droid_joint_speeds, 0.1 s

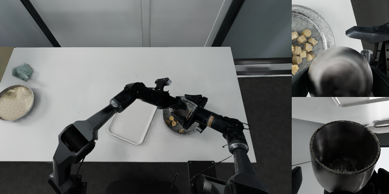R joints -15 78 -36 -94 -62 -115, 304 -182 212, 55 77 -33, -79 61 10, 99. L joints -42 120 -106 -50 52 -1, 308 -169 195, -5 -78 -63, -31 -59 75, 75. Camera 22 -47 926, 41 2 -91, 1 -100 -1

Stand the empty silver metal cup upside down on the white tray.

[-0.30, -0.26, 0.12, -0.05, -0.12, 0.03, 0.00, 0.01, -0.08, 0.15, 0.18, -0.07, 0.00, 0.66]
